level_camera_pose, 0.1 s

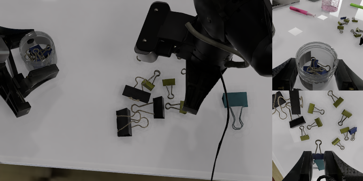R 129 774 302, 0 100 0, 33 0 94, 15. L -109 825 348, 78 41 47, 52 -2 -85, 50. Camera 853, 5 94 33, 100 -5 0
R532694325500600500533500594015 L473706337578541547552498415050

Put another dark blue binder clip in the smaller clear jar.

R532691325500600500534500594009 L473706337578541547552498415044
